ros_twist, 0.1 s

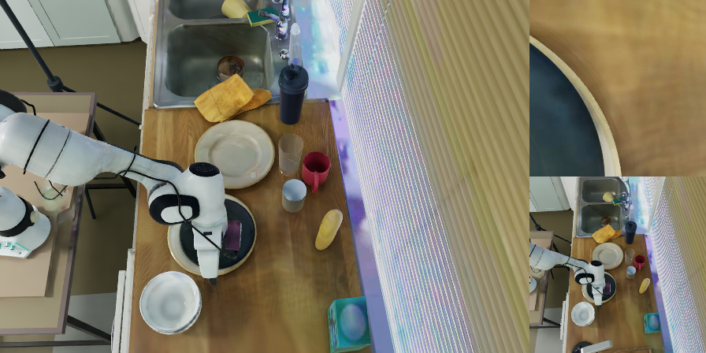R 607 -247 69, -3 -49 -87, -3 -87 49, 40. Camera 715 -569 1207, 4 47 -88, 100 -8 0

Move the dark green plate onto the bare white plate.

twist: {linear: {x: 0.000, y: -0.001, z: -0.028}, angular: {x: 0.00, y: 0.00, z: 0.00}}
gripper: {position: 0.040}
